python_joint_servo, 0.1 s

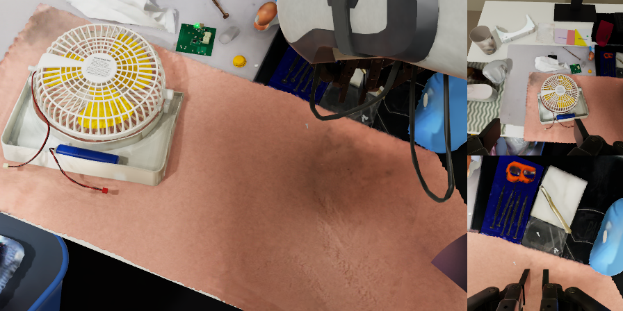R joints 40 27 -12 -112 8 138 12, 541 -4 81, 0 -1 -100, 20 -98 1, 19. L joints 4 -66 6 -161 2 125 7, 348 363 398, 50 0 -87, 1 -100 0, 88. Camera -3 2 860, 47 11 -88, 31 -95 4
right.servo_j([0.701, 0.474, -0.208, -1.958, 0.142, 2.403, 0.208])
right.gripper.move(0.019)
left.servo_j([0.073, -1.144, 0.112, -2.816, 0.041, 2.177, 0.126])
left.gripper.move(0.088)

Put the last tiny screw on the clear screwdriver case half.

right.servo_j([0.689, 0.500, -0.163, -1.952, 0.128, 2.430, 0.078])
right.gripper.move(0.018)
